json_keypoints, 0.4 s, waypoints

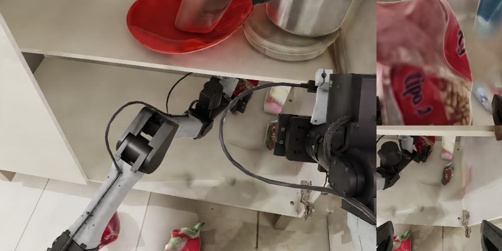R 239 -201 600, 72 5 -70, 6 -100 0, 81. L 638 -89 276, 87 -47 -15, -47 -88 0, 98. Camera -93 -54 1031, 58 11 -81, 18 -98 0
{"right": {"points": [153.6, -206.8, 683.9, 236.2, -150.9, 600.2, 242.7, -251.9, 600.3]}, "left": {"points": [533.3, -33.1, 293.8, 610.2, -141.0, 276.1, 665.8, -37.0, 276.4]}}

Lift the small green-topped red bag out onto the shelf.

{"right": {"points": [153.4, -207.1, 684.0, 236.1, -150.6, 600.5, 242.8, -252.2, 600.5]}, "left": {"points": [476.5, 1.6, 329.8, 555.5, -105.2, 314.0, 609.3, 0.1, 313.9]}}
